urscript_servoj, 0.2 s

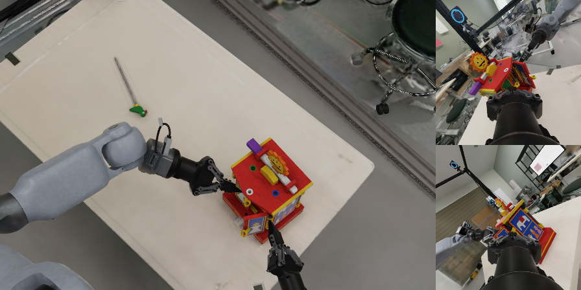R joints -56 74 -11 86 54 -13 -27, 429 174 152, 44 89 -7, 61 -36 -71, 0. L joints 80 -37 -34 -93 -10 -21 46, 434 278 147, 52 -72 -47, -84 -31 -44, 0. Camera 106 -6 1335, 28 31 -91, 74 -67 0
servoj([-0.9746, 1.2969, -0.1973, 1.5086, 0.9510, -0.2325, -0.4631]) # right
rq_move(255) # right
servoj([1.4028, -0.6406, -0.6014, -1.6158, -0.1824, -0.3670, 0.8025]) # left
rq_move(255) # left

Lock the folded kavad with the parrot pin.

servoj([-1.0186, 1.3257, -0.2177, 1.5397, 0.9212, -0.1962, -0.4015]) # right
servoj([1.4267, -0.6386, -0.6175, -1.6276, -0.1832, -0.3726, 0.7992]) # left
